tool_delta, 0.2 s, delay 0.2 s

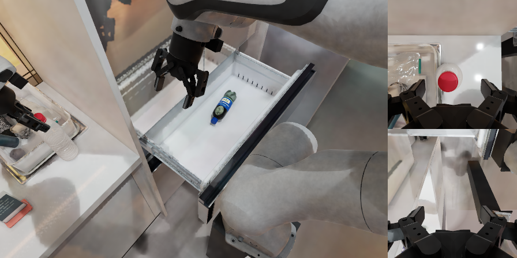R -60 494 411, -31 87 -39, 78 0 -62, 85. L -443 582 405, 18 97 19, 78 -2 -62, 85. Camera 1098, -1 84 54, 100 1 0

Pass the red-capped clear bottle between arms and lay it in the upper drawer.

R500500500500500500500 L505492501502500500456
